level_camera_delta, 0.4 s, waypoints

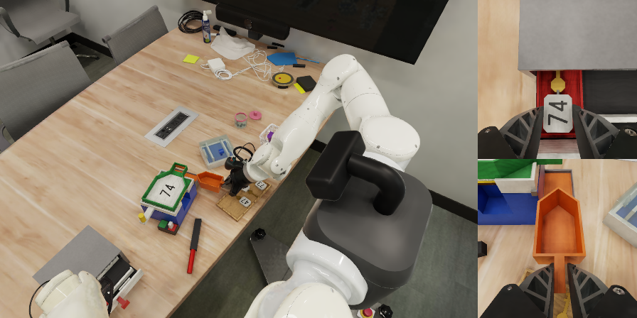R -38 881 588, -58 79 21, 33 0 94, 10. L -387 859 186, -27 95 19, 57 0 82, 29. Camera 956, 1 78 63, 100 -1 0

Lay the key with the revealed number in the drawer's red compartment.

R500501500500500500490 L504516499508500511471
